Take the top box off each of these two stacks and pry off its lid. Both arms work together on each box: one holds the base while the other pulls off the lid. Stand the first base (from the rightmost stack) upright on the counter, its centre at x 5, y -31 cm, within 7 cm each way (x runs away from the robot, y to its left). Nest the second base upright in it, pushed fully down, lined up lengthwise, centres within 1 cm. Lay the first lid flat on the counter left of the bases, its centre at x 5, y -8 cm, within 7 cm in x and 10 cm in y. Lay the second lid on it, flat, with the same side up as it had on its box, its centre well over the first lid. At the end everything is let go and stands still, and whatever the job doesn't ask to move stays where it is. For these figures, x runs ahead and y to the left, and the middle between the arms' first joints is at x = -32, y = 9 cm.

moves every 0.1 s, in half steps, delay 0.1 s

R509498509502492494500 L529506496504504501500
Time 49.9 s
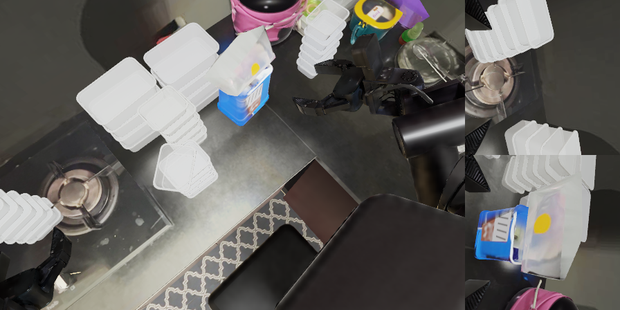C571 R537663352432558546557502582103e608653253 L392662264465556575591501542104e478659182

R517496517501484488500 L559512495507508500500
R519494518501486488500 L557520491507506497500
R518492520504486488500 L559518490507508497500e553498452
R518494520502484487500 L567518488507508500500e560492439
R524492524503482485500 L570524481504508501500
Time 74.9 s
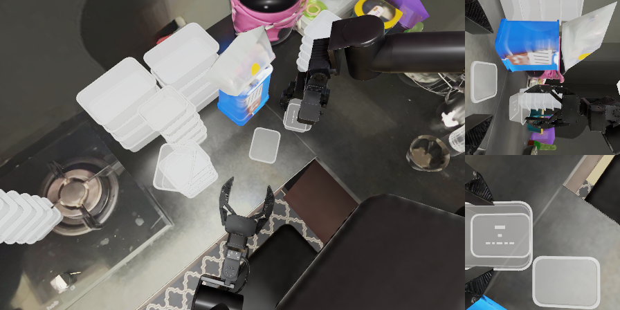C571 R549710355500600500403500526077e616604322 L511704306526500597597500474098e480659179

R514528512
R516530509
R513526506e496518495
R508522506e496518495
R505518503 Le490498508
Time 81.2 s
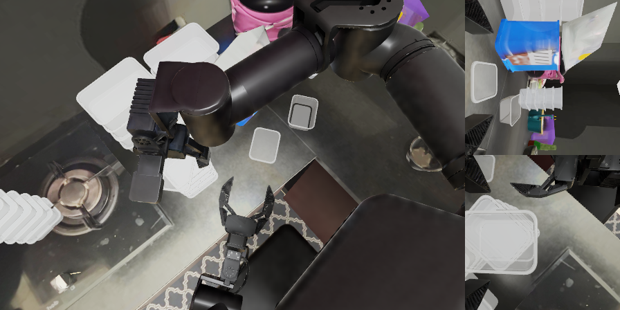C571 R465668302500600500401500514102e546596327 L511704306526500597597500474098e478659180

R491498499e491486499
R496498502e496486499
R497496505
R498498503
hold
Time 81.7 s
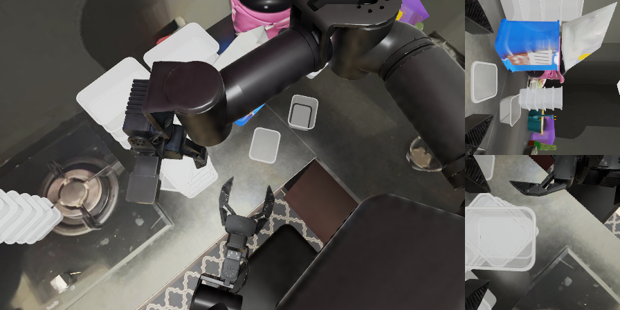C571 R464668301501600500401501513102e545595327 L511704306526500597597500474098e478659180

hold
R497508500
R498516499500502500500
R500518497
R500516497
R501514498
R501516498500502500500
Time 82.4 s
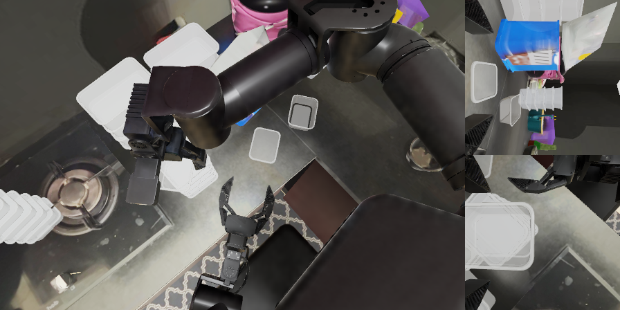C571 R464671301500600500401500513102e544596326 L511704306526500597597500474098e478659180

R501516498
R501510498
R500502500500502500468
R500498500500502500468
R501498498500500500473
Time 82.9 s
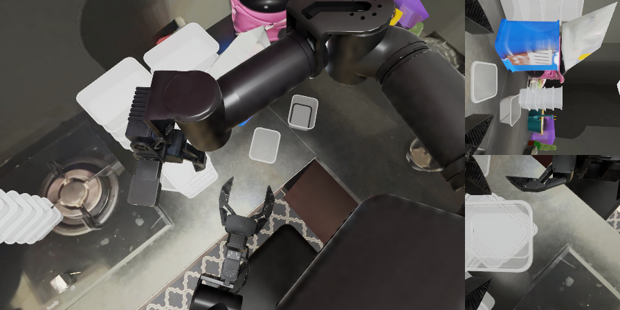C571 R464673301500600500401500515091e544597326 L511704306526500597597500474098e478659180

R500500497500500500486e497490500
R501500498500500500491e497490500
R502500501500500500491
R500500500500500500491
hold
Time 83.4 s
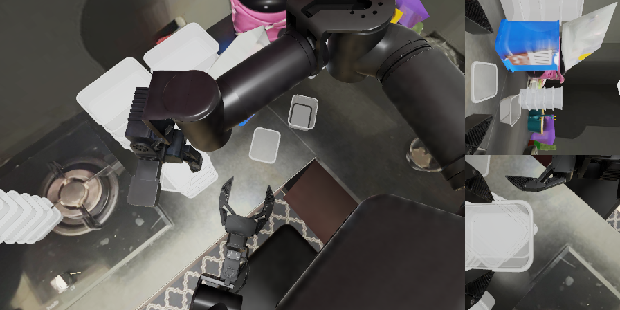C571 R463673301500600500401500515080e544596326 L511704306526500597597500474098e478659180

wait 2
R517482500
R532464500
R551472504500504500490
R564488503
R572500502500504500490
R548502502
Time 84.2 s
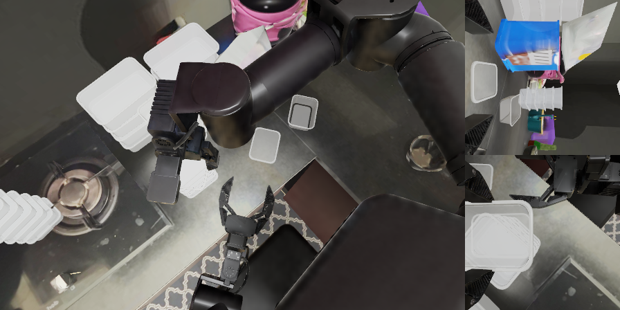C571 R475668301500600500401500517080e553593330 L511704306526500597597500474098e478659180

R549502500500504500490
R560502501
R572504502500504500490
R548504502
R546510501500504500490
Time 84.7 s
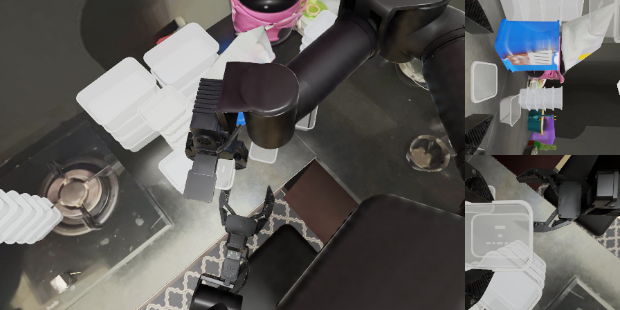C571 R490668302500600500402500520080e565593334 L511704306526500597597500474098e478659180

R560514501
R573518500500504500490
R546512501
R537530499498502499490
R539550500500504500490
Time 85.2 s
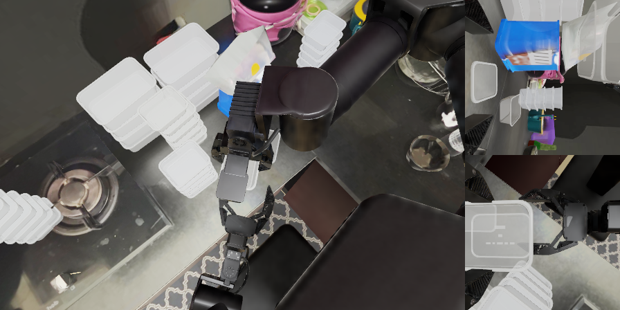C571 R502672302500600500403500524080e577594335 L511704306526500597597500474098e478659180

R550562498
R532538496
R517544497
R506562499
R512572496
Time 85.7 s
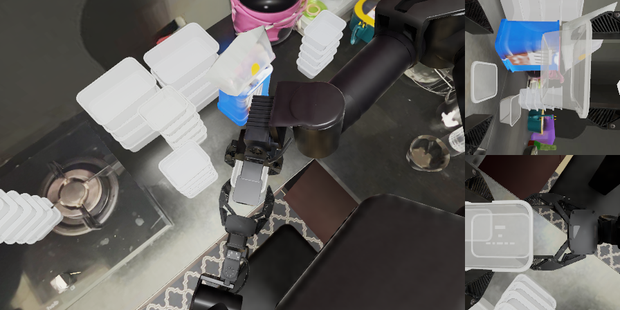C571 R509684302499600500403499525080e582599334 L511704306526500597597500474098e478659180

R508550496
R504540498
R500540500
R501538498
R501530498
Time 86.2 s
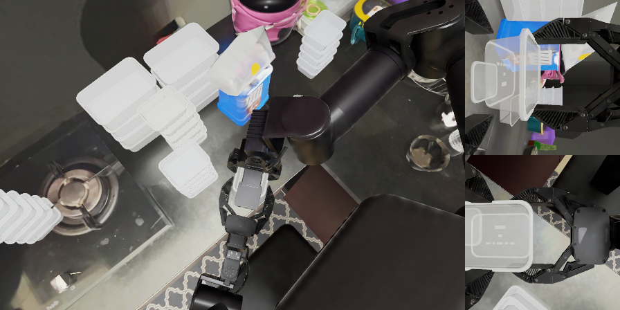C571 R510696302500600500403500525080e582604333 L511704306526500597597500474098e478659180

R501524498
R501522498e499518494
R498518499e499518494
R500514497
R500512497
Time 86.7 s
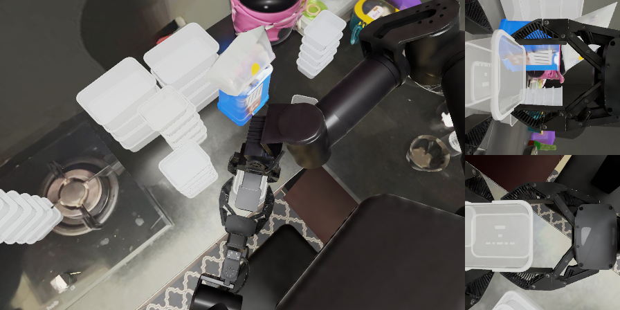C571 R510701302500600500403500525080e582607332 L511704306526500597597500474098e478659180

R498512499
R498512499
R500508500
R500504500
hold
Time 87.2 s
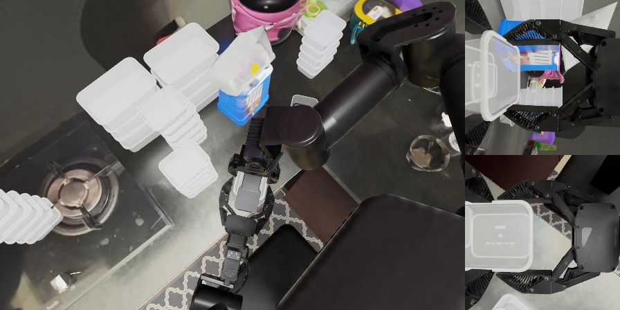C571 R510703302500600500403500525080e582609332 L511704306526500597597500474098e478659180

hold
R497502500 L500500503500500500460
R497502500 L500500503500500500460
L500500503500500500464
L502500501500500500481
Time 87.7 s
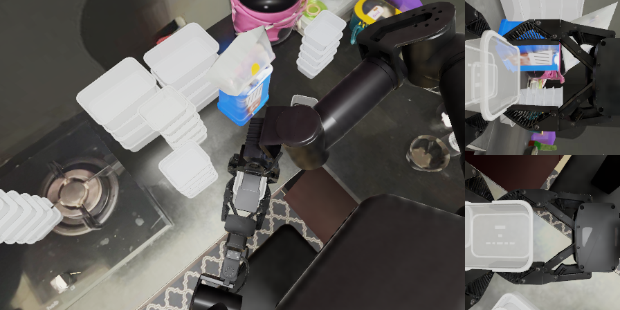C571 R510703302500600500403500525080e582609332 L511705306526500597597500474074e478659180

R498500499 L502500501500500500484
R498498499 L502500501500500500484
R500492500 L502500501500500500484
R500484500
R500480500
R498480499
R498482499
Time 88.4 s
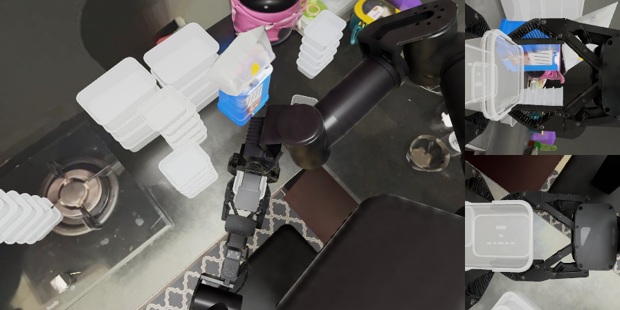C571 R510702302500600500403500525080e582608332 L511705306526500597597500474072e478659180

R500484503
R499484504
R499484504
R499486504 Le491498506
R502492504 Le491498506
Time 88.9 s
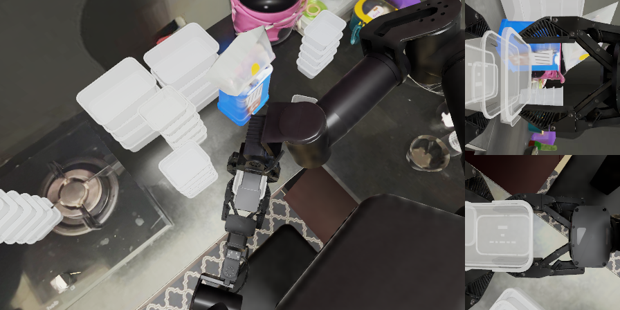C571 R510699301500600500403500525080e582607332 L511705306525500597597500475072e478659180

R502496504
R500496503
R500496503
R500496503
hold
hold
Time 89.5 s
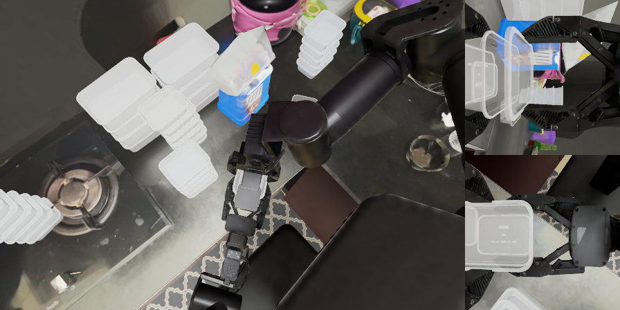C571 R510698302500600500403500525080e582606332 L511705306526500597597500474072e477659181

hold
hold
R510500527
R522500552
R525500572
R524500573
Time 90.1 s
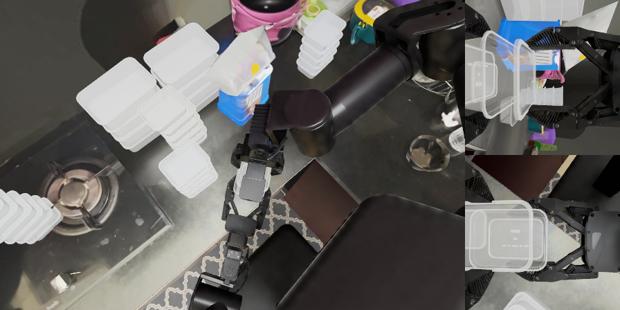C571 R513698308501600499403501524080e588604332 L511705306526500597597500474072e477659181

R523498572
R524500570
R523500572
R524500570
R520520565
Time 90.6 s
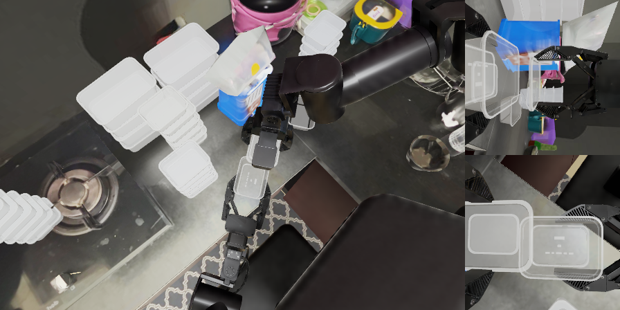C571 R520698325501600499403501524080e598599332 L511705306526500597597500474072e477659181

R520540558e513514492
R521544547e507518493
R514558522
R503568507
R503570492
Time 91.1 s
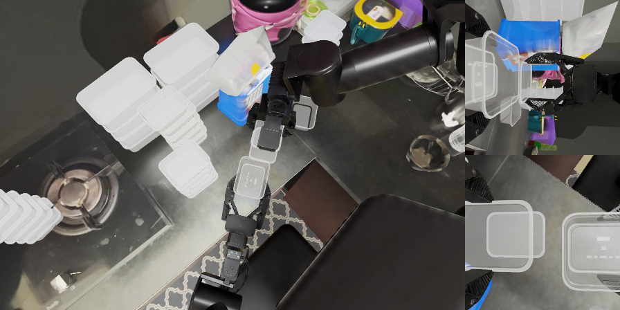C571 R523707336500600501403499526080e600602330 L511705306526500597597500474072e477659181

R505546493
R503538492
R499540494
R502540494
R502534494
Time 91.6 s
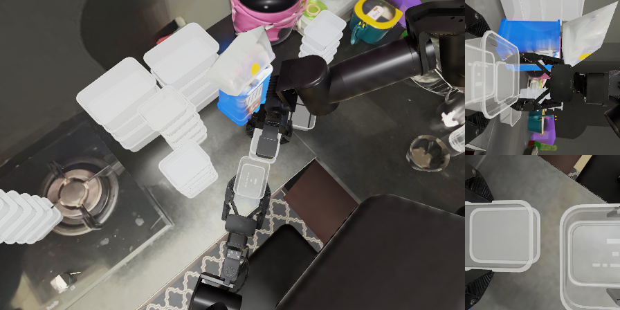C571 R524718336500600500403500526080e596606330 L511705306526500597597500474072e477659181

R501528496
R502522494
R501518496
R501518496
R501518496
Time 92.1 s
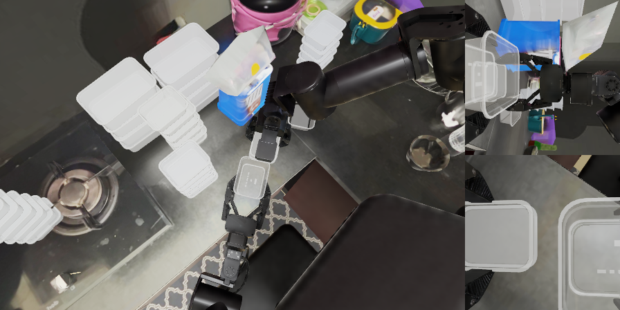C571 R524723335500600500403500526080e594609330 L511705306526500597597500474072e477659181

R501518496
R500514497e499514494
R500510497500500500517e501512496
R501508496498500499517
R502506497500500500514
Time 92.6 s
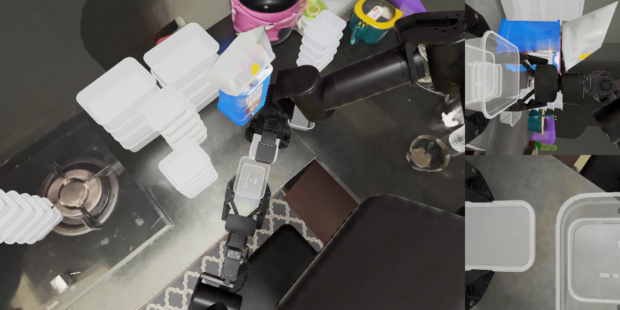C571 R523726335500600500403500525085e594610329 L511705306526500597597500474072e477659181

R501504498500500500506
hold
hold
hold
R497472493
R495440489
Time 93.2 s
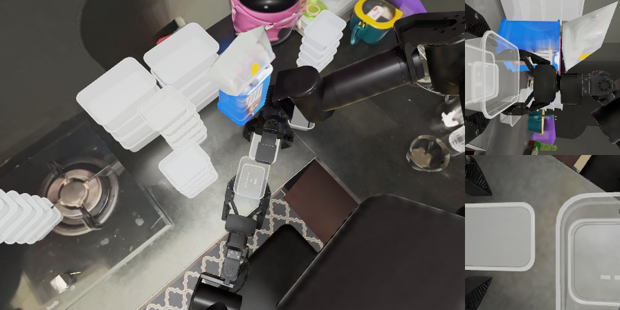C571 R524725334501600500403501526096e594610329 L511705306526500597597500474072e477659181

R489408488
R485392482
R473404454
R465422431
R465460421e480518501
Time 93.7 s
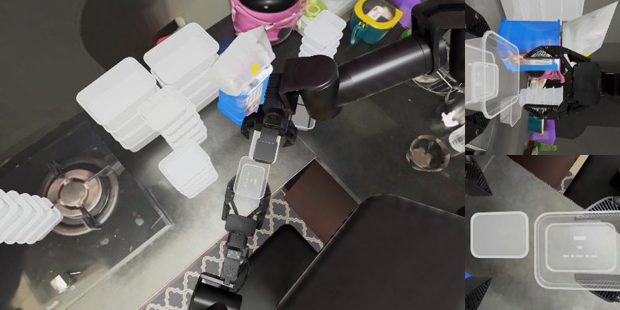C571 R521704327501600500404501527096e598604330 L511705306526500597597500474072e477659181

R465484429e470530498
R475500428
R482500449
R487506459
R491512464
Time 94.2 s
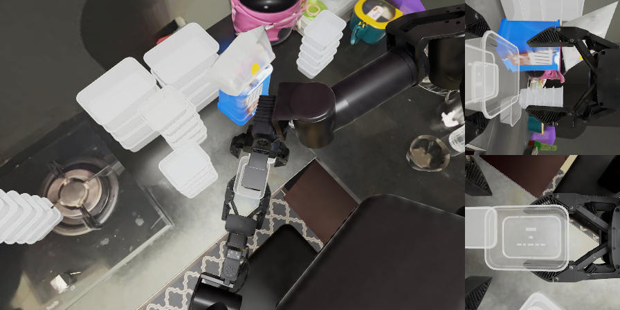C571 R513700312499600501403499526096e592609330 L511705306526500597597500474072e477659181

R492512463
R495510469
R496508475
R498508479
R500506483
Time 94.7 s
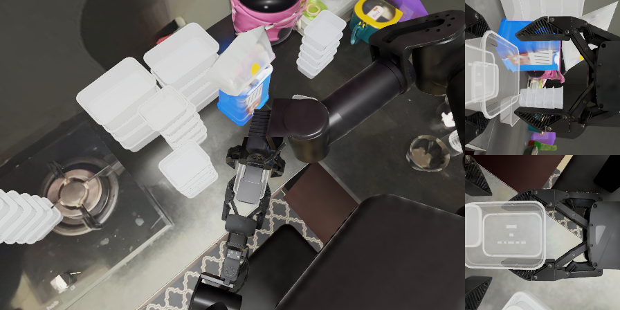C571 R511702306500600500403499526096e587612330 L511705306526500597597500474072e477659181

R500506483
R499506484
R499506484
R502504490
R505500493498500499471
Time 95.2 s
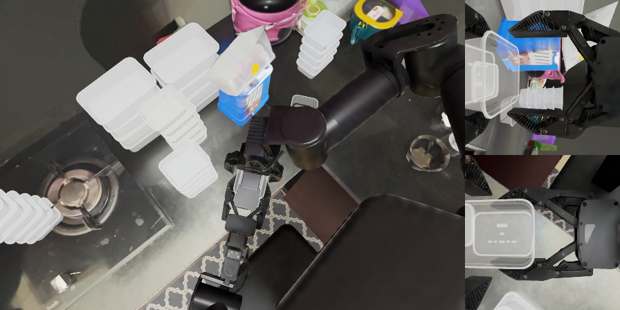C571 R510703303500600500403499526096e585613330 L511705306526500597597500474072e477659181

R503498495498500499471
R504498498501500498476
R500498500500500500490
R501500498500500500491
R501500498500500500491
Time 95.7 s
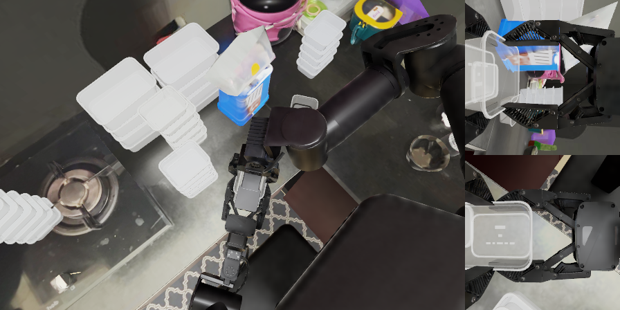C571 R510703302500600500403500526077e585613329 L511705306526500597597500474072e477659181

R501500498500500500491 L500500500500500500526
R500500500 L500500497500500500526
R505500518 L500500497500500500522
R512500535 L498500499500500500510
R515498562 L499496492
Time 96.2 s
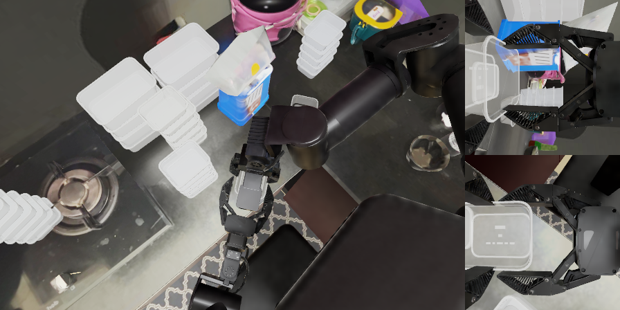C571 R511703303501600499403501525077e586613330 L511705306526500597597500474096e476659181

R517498573 L497496483
R517498580 L493498478
R509498553 L496500485
R518500547 L496488485
R532502552 L497472480
